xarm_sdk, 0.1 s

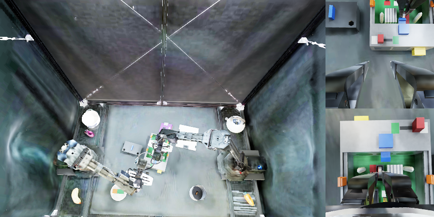R 49 12 37, -33 9 -94, 26 97 0, 6. L -68 105 106, 51 -12 -85, -23 -97 0, 34. Camera -227 6 1251, 45 -1 -89, 2 -100 2
right.set_servo_cartesian([49.1, 12.2, 36.7, 179.8, -19.9, 165.1])
right.set_gripper_position(82)
left.set_servo_cartesian([-68.3, 104.8, 105.8, -179.9, -31.4, -13.5])
left.set_gripper_position(473)

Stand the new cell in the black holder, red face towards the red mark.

right.set_servo_cartesian([49.1, 14.3, 36.0, 179.8, -19.7, 165.3])
right.set_gripper_position(0)
left.set_servo_cartesian([-68.3, 104.8, 105.9, -180.0, -31.4, -13.4])
left.set_gripper_position(470)
